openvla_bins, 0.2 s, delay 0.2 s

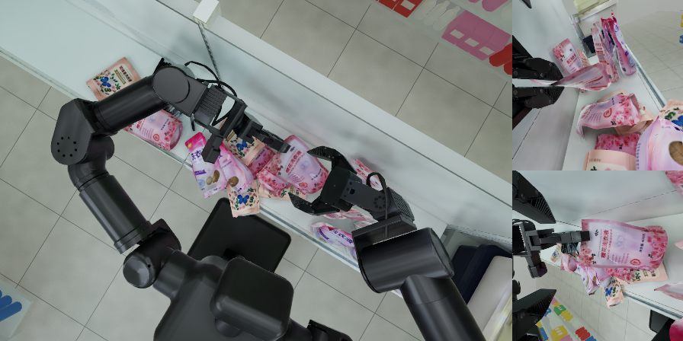R 98 4 693, -59 -26 76, -42 91 -1, 103. L 79 -68 802, 76 33 55, -34 -51 79, 10. Camera 989, 0 -8 -100

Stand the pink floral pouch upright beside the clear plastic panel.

139 125 130 118 164 119 255 128 128 128 128 128 128 0
